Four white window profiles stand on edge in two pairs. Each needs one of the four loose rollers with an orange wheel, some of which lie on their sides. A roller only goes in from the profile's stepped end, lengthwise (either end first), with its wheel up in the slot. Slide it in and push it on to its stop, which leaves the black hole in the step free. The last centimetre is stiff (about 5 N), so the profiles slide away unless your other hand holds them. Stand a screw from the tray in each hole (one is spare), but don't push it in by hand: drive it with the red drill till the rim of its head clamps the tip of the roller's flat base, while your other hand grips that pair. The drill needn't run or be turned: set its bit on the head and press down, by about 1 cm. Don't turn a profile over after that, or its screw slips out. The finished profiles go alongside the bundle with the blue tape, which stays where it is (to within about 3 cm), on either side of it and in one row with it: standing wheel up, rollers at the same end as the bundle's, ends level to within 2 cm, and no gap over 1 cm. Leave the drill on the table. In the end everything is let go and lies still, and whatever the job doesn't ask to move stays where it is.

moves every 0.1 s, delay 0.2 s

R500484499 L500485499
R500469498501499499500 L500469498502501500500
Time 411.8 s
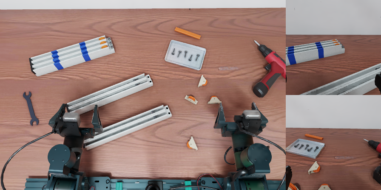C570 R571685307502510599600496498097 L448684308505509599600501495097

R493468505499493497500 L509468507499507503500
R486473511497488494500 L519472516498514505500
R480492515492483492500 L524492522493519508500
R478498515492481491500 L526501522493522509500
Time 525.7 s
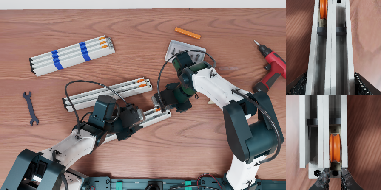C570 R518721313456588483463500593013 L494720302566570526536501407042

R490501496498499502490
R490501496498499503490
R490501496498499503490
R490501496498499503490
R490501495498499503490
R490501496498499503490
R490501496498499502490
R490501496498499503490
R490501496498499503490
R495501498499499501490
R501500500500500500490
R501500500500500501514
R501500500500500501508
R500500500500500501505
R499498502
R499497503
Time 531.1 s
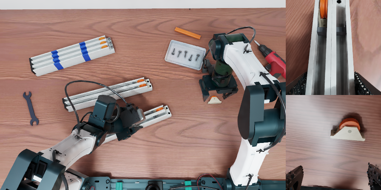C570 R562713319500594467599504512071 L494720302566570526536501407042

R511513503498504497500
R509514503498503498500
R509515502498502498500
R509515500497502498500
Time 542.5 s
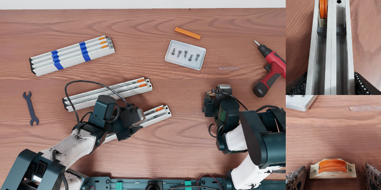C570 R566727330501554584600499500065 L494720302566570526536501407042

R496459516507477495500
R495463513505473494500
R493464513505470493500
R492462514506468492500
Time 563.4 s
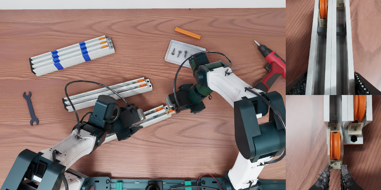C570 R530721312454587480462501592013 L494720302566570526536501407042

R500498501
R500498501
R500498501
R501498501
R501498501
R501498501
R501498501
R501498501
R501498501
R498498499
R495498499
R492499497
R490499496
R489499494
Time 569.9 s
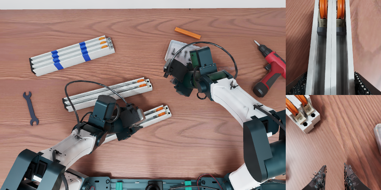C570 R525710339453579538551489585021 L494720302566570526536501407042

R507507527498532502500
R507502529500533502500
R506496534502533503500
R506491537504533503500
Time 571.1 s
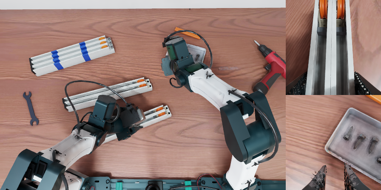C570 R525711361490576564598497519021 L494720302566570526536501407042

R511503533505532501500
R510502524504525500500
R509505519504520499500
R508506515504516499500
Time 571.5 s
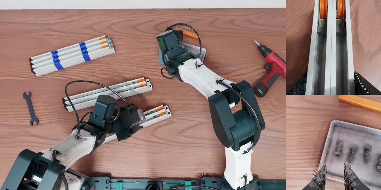C570 R526713370507576565600499491021 L494720302566570526536501407042

R507508514504513499500
R506509511503511498500
R505506511503510498500
R504504510503508497500
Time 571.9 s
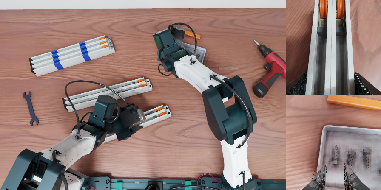C570 R527716373514575564598501478021 L494720302566570526536501407042

R504504508503506497500
R504506506503505497500
R503507506503504497500
R503506505503504497500
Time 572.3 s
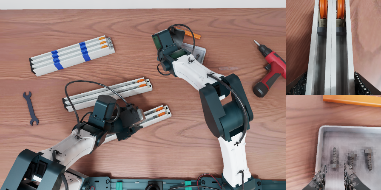C570 R528719374516575564597501474021 L494720302566570526536501407042

R504506503502504496500
R504505502501504496500
R504505502501503496500
R504505503501503496500
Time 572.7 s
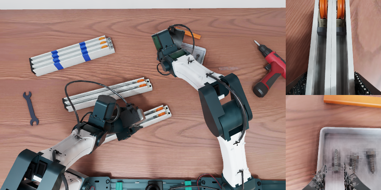C570 R527719375516575565596502474021 L494720302566570526536501407042

R504504503501503496500
R504504503501503496500
R504504503501503496500
R504504503501503496500
R504504503501503496500
R503501503502503497500
R502497503502502498500
R500495503
R500495503
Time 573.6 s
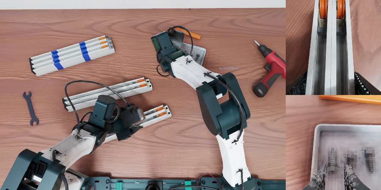C570 R528722375520574564596499472021 L494720302566570526536501407042

R499495503
R499496503
R499496503
R499496503
R499496503
R499496503
R500497502
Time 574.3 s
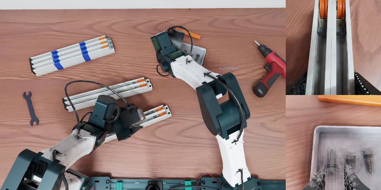C570 R529721375520574564596498472021 L494720302566570526536501407042

R500497502
R500498501
R500498501
R500498501
R500498501
R500498501
R500498501
R499498501
R499498501
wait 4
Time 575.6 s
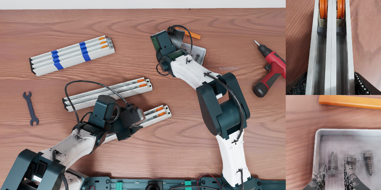C570 R528720376521573565596499471021 L494720302566570526536501407042

R498503500500499500500
R496506500500497500500
R497509500
R498513499
R499516497
R500518496498498499500
R500517495497498499500
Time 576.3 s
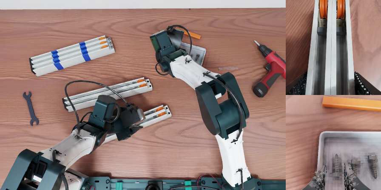C570 R527720377520572567596500471021 L494720302566570526536501407042

R501518494497498499500
R501519494497498499500
R501517494497498499500
R502516492497498499500
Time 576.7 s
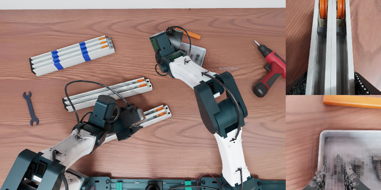C570 R527722378519572567596501471021 L494720302566570526536501407042

R502514492497498499500
R502513492497498499500
R502512493497498499500
R502512492497498499500
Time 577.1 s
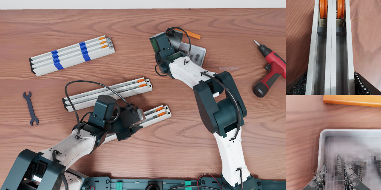C570 R527723378519571567596501471021 L494720302566570526536501407042

R502512493497498499500
R502512492497498498500
R501512493497498499500
R502512493497498499500
R502512493497498499500
R502512493497498499500
R502512493497498499500
R502512493497498499500
R501510494497498499500
R500506496498498499500
R500503498
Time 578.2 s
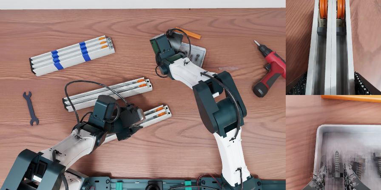C570 R527725377520572566596500472021 L494720302566570526536501407042

R500503499
R499503499
R499503499
R500503499
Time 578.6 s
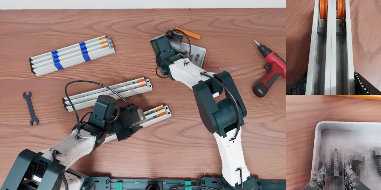C570 R528726376519573566596499472021 L494720302566570526536501407042

R499502499
R499502499
R499502499
R499502499
R499502499
R500502499
R500501499
R499499500500500500500
R500500500
R500501499499500500500
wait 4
R500501500500500500480
R500500501500500500480
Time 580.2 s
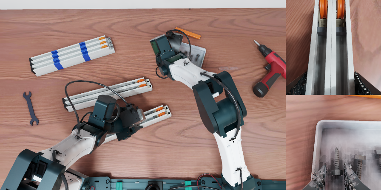C570 R527726376519573566596499473021 L494720302566570526536501407042

R500500500500500500490
R500500501500500500490
R500500501500500500490
R499487503502500501490
R498473505503500502490
R497461507505500503490
R495448510507500504490
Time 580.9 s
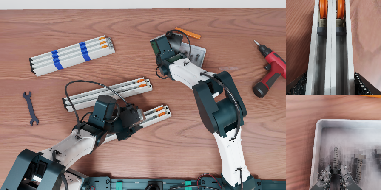C570 R527726376519573565596499473011 L494720302566570526536501407042

R494440500502504510490
R493433491499507515490
R491433486498511521490
R489440484497513524490
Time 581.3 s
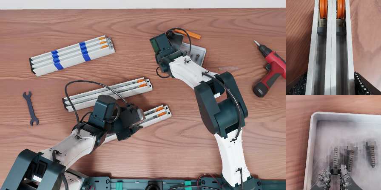C570 R528725373521577560596495473011 L494720302566570526536501407042

R489451482495514524490
R489459481494515524490
R489462482493515524490
R489461482493516524490
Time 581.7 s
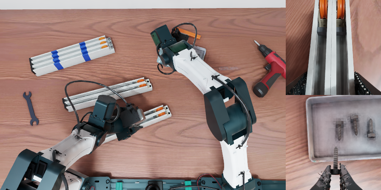C570 R527715362515589543592503462011 L494720302566570526536501407042

R490460484493516524490
R493461485493516524490
R494462485492516524490
R494463484491516523490
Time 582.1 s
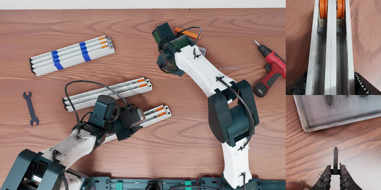C570 R525712351504597525585510449011 L494720302566570526536501407042

R493466487493514520490
R493468491495512518490
R495470492497511515490
R497472492497510514490
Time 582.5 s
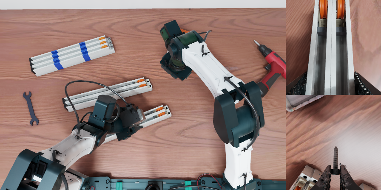C570 R524710344492599509576512436011 L494720302566570526536501407042

R498473490496510513490
R500476487495509512490
R500479485494509512490
R501481483493509511490
